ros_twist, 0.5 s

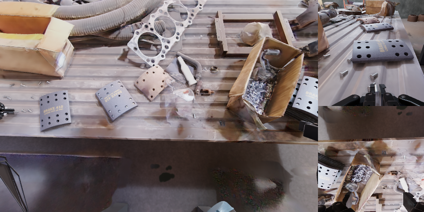R 372 -371 440, 50 -2 -87, 3 100 0, 88. L 526 798 37, 19 -84 -50, -97 -22 1, 10. Camera 251 -1 838, 38 4 -93, 4 -100 -2

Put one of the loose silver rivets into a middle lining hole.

right_twist: {linear: {x: 0.000, y: 0.000, z: 0.000}, angular: {x: 0.00, y: 0.00, z: 0.00}}
right_gripper: {position: 0.088}
left_twist: {linear: {x: 0.052, y: -0.147, z: 0.046}, angular: {x: 1.01, y: 0.22, z: 0.00}}
left_gripper: {position: 0.000}
